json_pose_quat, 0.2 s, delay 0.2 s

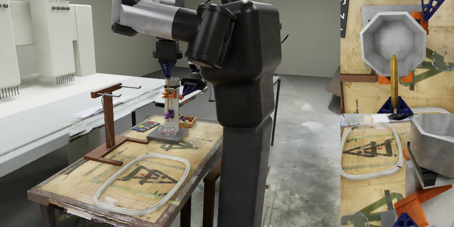R 265 -131 183, 1 95 -30, 100 -1 1, 0. L 292 -48 271, 3 -16 -99, -98 -19 0, 5. Camera -344 993 497, 49 -82 -30, -86 -52 0
{"right": {"position": [0.265, -0.131, 0.183], "rotation": [0.415, -0.571, -0.569, -0.422], "gripper": 0.000}, "left": {"position": [0.292, -0.048, 0.271], "rotation": [0.052, 0.768, -0.635, 0.064], "gripper": 0.005}}

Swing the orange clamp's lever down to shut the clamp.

{"right": {"position": [0.271, -0.144, 0.170], "rotation": [0.413, -0.573, -0.570, -0.420]}, "left": {"gripper": 0.000}}
